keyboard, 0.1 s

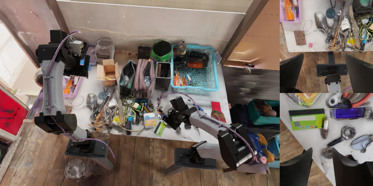R 206 949 342, -32 92 23, 56 -1 83, 40. L -292 653 483, 5 89 46, 99 0 -12, 87. Camera 1031, 1 86 50, 100 -2 0

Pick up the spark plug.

R> a3 f14 w6 e1 x1
